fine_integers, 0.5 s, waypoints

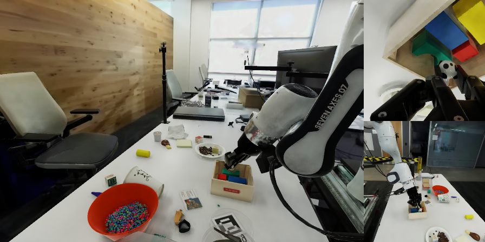R 431 5 72, 38 -32 -87, 68 73 2, 24. Camera 441 585 430, 28 -90 -33, -95 -30 1
43092,540,7239,9724,24527,-2272,2432

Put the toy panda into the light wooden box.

42877,609,5480,9987,24826,-2362,4
